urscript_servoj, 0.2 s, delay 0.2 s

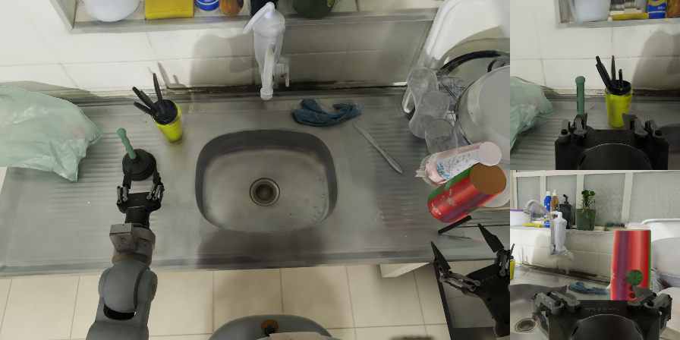R joints -150 62 72 130 46 26 -25, 274 -350 232, 95 29 -10, 29 -95 6, 102. L joints 99 -70 -39 -128 -24 24 -12, 475 311 147, 96 7 -28, 7 -100 -2, 57. Camera 100 56 955, 41 -1 -91, -4 -100 0
servoj([-2.6257, 1.0746, 1.2504, 2.2633, 0.7972, 0.4500, -0.4314]) # right
rq_move(0) # right
servoj([1.7291, -1.2228, -0.6809, -2.2300, -0.4192, 0.4211, -0.2172]) # left
rq_move(113) # left

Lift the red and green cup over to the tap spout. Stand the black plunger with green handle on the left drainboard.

servoj([-2.5999, 1.0390, 1.3715, 2.1768, 0.9206, 0.4417, -0.5616]) # right
servoj([1.6817, -1.1939, -0.6961, -2.2138, -0.4688, 0.4549, -0.2779]) # left
rq_move(129) # left
